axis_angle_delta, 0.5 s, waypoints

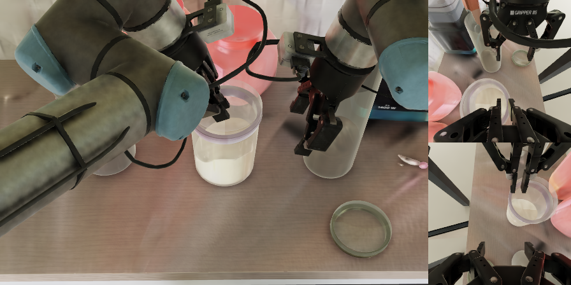R 553 -127 181, 0 27 -96, 100 0 -1, 76. L 582 -8 200, 0 -43 -90, -100 0 0, 17. Camera 12 0 861, 61 0 -79, -1 -100 -1

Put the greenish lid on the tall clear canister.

right position: -3.2 -1.7 -0.5; rotation: 0.77 -0.63 0.00 0.7
left position: -2.9 -2.5 -0.5; rotation: 0.99 0.10 -0.02 0.3; gripper: 3.3
